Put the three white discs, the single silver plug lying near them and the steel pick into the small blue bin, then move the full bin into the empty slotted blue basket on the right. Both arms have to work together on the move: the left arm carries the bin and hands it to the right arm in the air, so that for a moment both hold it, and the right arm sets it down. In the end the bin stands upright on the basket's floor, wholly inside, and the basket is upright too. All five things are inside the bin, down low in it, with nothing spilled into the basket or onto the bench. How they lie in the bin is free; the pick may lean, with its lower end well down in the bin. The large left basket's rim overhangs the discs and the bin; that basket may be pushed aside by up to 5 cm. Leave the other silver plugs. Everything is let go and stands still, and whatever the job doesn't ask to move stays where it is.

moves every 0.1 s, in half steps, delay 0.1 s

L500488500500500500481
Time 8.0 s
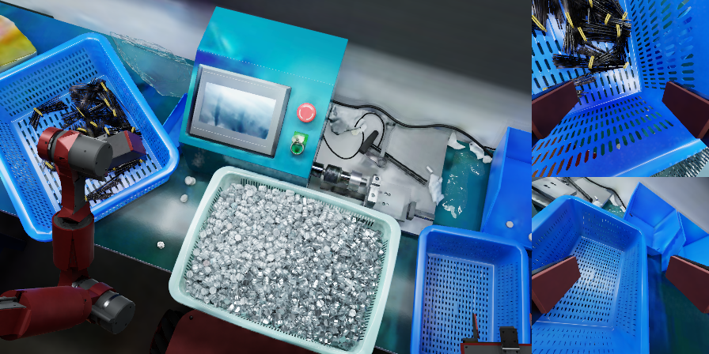C568 R613734273527561574593463497092e604738157 L420748360511595530593479531091e410735286

L496476501500500500481
L496474501500500500494
L494484502
L494482502499498503480
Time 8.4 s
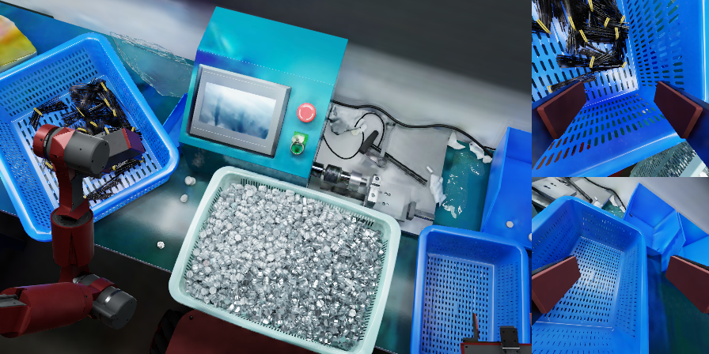C568 R613734273527561574593463497092e604738157 L420744359512595530593479531073e411734288

L496476501499498503480
L497472503500498500494
L494484502
L494484502501500502480
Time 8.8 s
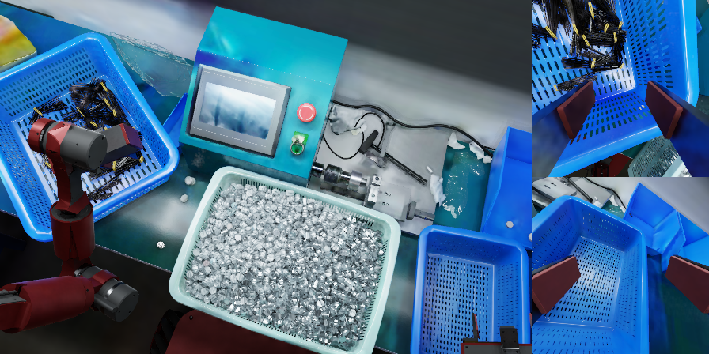C568 R613734273527561574593463497092e604738157 L420739360511595530593479531054e412732291

L496476501501500502480
L496472501500500500494
L496482501
L497494503
